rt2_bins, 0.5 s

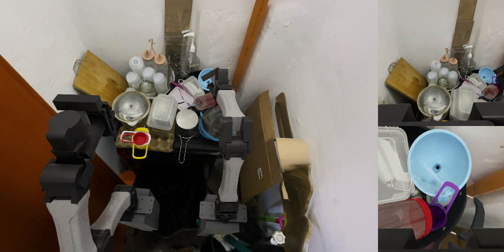R 540 -174 154, 67 2 -74, 42 -83 36, 19. L 186 210 480, 96 6 -26, 6 -100 0, 26. Camera -130 -50 992, 50 3 -87, 8 -100 2

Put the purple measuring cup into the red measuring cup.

0 134 128 121 128 128 126 188 128 128 128 128 128 128 168
